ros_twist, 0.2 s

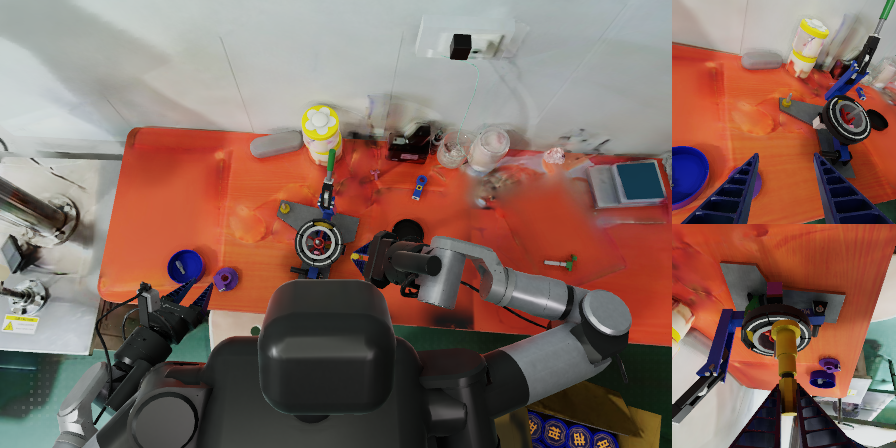R 291 -86 229, 30 43 -85, -94 25 -21, 14. L 235 271 215, 83 -42 -36, -30 -89 34, 49. Camera 41 -34 1244, 31 0 -95, -1 -100 0

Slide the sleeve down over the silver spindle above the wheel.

right_twist: {linear: {x: 0.061, y: 0.077, z: 0.002}, angular: {x: 0.05, y: 0.00, z: -0.06}}
right_gripper: {position: 0.000}
left_twist: {linear: {x: 0.000, y: 0.000, z: 0.000}, angular: {x: 0.00, y: 0.00, z: 0.00}}
left_gripper: {position: 0.051}
